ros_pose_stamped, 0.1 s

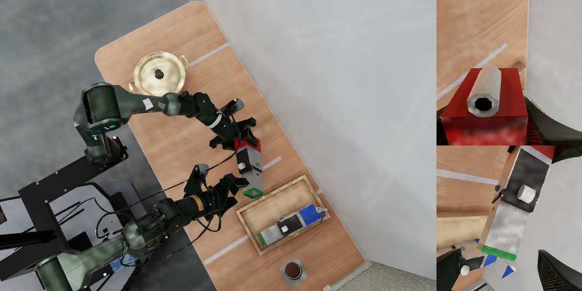R 290 -175 192, 79 -12 -60, 60 34 72, 70. L 391 -66 109, 41 -67 -61, 76 -12 64, 48. Camera 213 -201 1102, 10 18 -98, 87 -49 0
right_pose: {position: {x: 0.2899, y: -0.1751, z: 0.1921}, orientation: {x: 0.536, y: 0.716, z: 0.210, w: 0.395}}
right_gripper: {position: 0.0704}
left_pose: {position: {x: 0.3912, y: -0.0661, z: 0.1086}, orientation: {x: 0.747, y: 0.499, z: -0.017, w: 0.440}}
left_gripper: {position: 0.0476}

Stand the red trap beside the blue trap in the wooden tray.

right_pose: {position: {x: 0.2898, y: -0.1992, z: 0.2096}, orientation: {x: 0.662, y: 0.664, z: 0.188, w: 0.294}}
right_gripper: {position: 0.0719}
left_pose: {position: {x: 0.3760, y: -0.1094, z: 0.1156}, orientation: {x: 0.733, y: 0.532, z: -0.019, w: 0.423}}
left_gripper: {position: 0.0032}
